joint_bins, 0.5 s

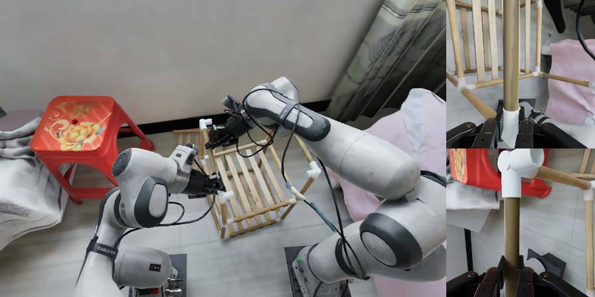R joints 24 -14 4 -130 58 117 -8, 373 72 557, -18 75 -64, 7 -64 -77, 18. L joints -10 -71 -18 -161 -53 105 -24, 198 46 568, 9 -62 -78, 18 -76 62, 21. Camera -110 50 1338, 52 -3 -86, -6 -100 -1

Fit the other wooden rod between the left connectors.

128 128 128 127 129 129 127 127 129 128 128 128 128 127 128 126
